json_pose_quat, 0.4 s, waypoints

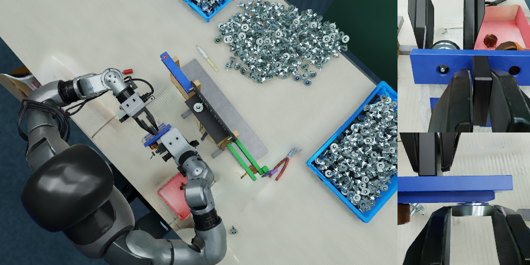R 235 21 130, 8 80 -59, 99 -11 -1, 24. L 214 60 146, -8 -92 -38, -100 9 -1, 10. Camera 201 -133 1013, 11 12 -99, 72 -69 0
{"right": {"position": [0.235, 0.021, 0.130], "rotation": [0.307, -0.664, -0.594, -0.334], "gripper": 0.024}, "left": {"position": [0.214, 0.060, 0.146], "rotation": [0.410, 0.558, -0.613, 0.379], "gripper": 0.010}}

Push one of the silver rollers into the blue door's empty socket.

{"right": {"position": [0.235, 0.023, 0.132], "rotation": [0.310, -0.659, -0.596, -0.338], "gripper": 0.036}, "left": {"position": [0.214, 0.060, 0.147], "rotation": [0.413, 0.555, -0.613, 0.381], "gripper": 0.000}}
